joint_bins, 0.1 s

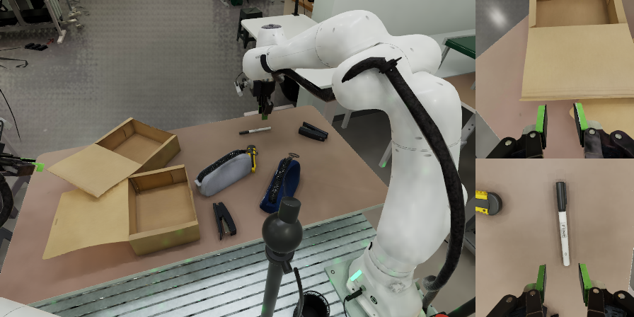R joints 24 23 -15 -98 8 121 -78, 650 -287 91, 2 1 -100, 100 -6 2, 37. L joints -31 -45 52 -153 -6 147 68, 464 470 200, 50 -46 -73, -69 -72 -2, 30. Camera -216 87 741, 69 -21 -69, -29 -96 0

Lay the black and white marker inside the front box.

128 129 128 129 128 128 128 115 127 127 134 133 128 122 132 92
